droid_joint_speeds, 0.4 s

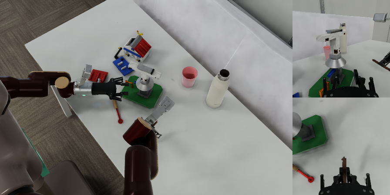R joints 66 48 -81 -102 121 32 -48, 478 -122 64, 44 25 -86, 20 -96 -18, 10. L joints -6 33 34 -92 -30 -12 -9, 488 67 98, 78 -63 0, -63 -78 -1, 36. Camera 154 -519 1218, 30 39 -87, 80 -60 0

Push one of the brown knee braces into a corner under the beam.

[-0.29, 0.12, 0.07, -0.23, -0.44, -0.74, 0.37, 1.00, 0.00, 0.00, 0.00, 0.00, 0.00, 0.00, 0.00, 0.44]
